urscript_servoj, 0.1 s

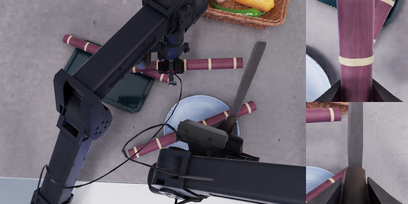R joints 78 104 75 -94 59 111, 194 -94 178, 77 -45 -46, -36 -89 27, 26. L joints -38 134 131 -87 -2 -129, 367 35 123, 1 2 -100, 100 3 1, 28. Camera -13 11 852, 36 9 -93, 5 -100 -7
servoj([1.3662, 1.8086, 1.3116, -1.6493, 1.0269, 1.9337]) # right
rq_move(181) # right
servoj([-0.6666, 2.3326, 2.2949, -1.5209, -0.0321, -2.2432]) # left
rq_move(174) # left

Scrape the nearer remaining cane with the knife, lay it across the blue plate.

rq_move(255) # right
servoj([-0.6661, 2.3335, 2.2969, -1.5313, -0.0192, -2.2443]) # left
rq_move(255) # left
